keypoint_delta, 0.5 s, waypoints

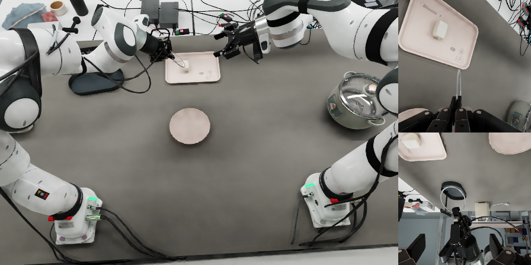R 56 709 726, -87 48 5, -5 2 -100, 89. L -125 795 755, 59 77 24, 70 -64 33, 4. Camera 1081, -1 90 44, 100 1 0

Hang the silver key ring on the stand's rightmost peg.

R504500501504506500502502500 L469489497398544528406528518
